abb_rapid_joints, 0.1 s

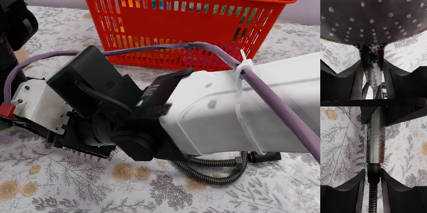R joints 68 113 75 -4 1 -24, 214 164 68, 30 67 -68, 94 -11 31, 24. L joints -3 90 58 -63 1 -84, 231 255 61, -10 -1 -100, 98 -16 -9, 31. Camera -7 18 455, 62 4 -78, 9 -100 2
T_ROB_R: MoveAbsJ [67.5,113.4,75.1,-3.9,1.0,-23.6], vmax, fine, tool0;
T_ROB_R: g_MoveTo 24.1;
T_ROB_L: MoveAbsJ [-3.3,89.9,57.5,-63.2,0.9,-84.5], vmax, fine, tool0;
T_ROB_L: g_MoveTo 30.6;

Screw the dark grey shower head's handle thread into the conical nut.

T_ROB_R: MoveAbsJ [63.0,115.8,81.2,-11.3,-12.7,-16.6], vmax, fine, tool0;
T_ROB_R: g_MoveTo 0.0;
T_ROB_L: MoveAbsJ [-2.5,86.6,54.3,-59.0,3.0,-81.5], vmax, fine, tool0;
T_ROB_L: g_MoveTo 0.0;
